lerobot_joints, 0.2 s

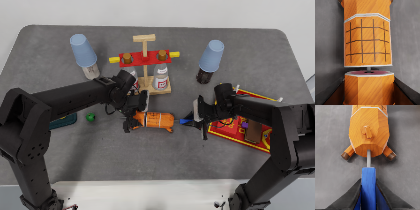R joints 6 102 50 -25 -46 -76, 297 -146 29, 3 73 -69, 100 -5 -1, 16. L joints -32 113 74 -36 23 61, 308 29 33, -5 -46 -89, -100 9 1, 54. Camera -2 -12 747, 46 -3 -89, -1 -100 3
{"right_j1.pos": 6.1, "right_j2.pos": 102.3, "right_j3.pos": 50.1, "right_j4.pos": -25.4, "right_j5.pos": -46.3, "right_j6.pos": -76.2, "right_grip.pos": 18, "left_j1.pos": -31.6, "left_j2.pos": 113.2, "left_j3.pos": 73.9, "left_j4.pos": -36.3, "left_j5.pos": 23.2, "left_j6.pos": 60.8, "left_grip.pos": 58}

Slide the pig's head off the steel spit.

{"right_j1.pos": 5.1, "right_j2.pos": 102.2, "right_j3.pos": 50.4, "right_j4.pos": -26.1, "right_j5.pos": -44.9, "right_j6.pos": -77.2, "right_grip.pos": 0, "left_j1.pos": -23.5, "left_j2.pos": 110.0, "left_j3.pos": 70.0, "left_j4.pos": -40.4, "left_j5.pos": 19.4, "left_j6.pos": 69.2, "left_grip.pos": 14}
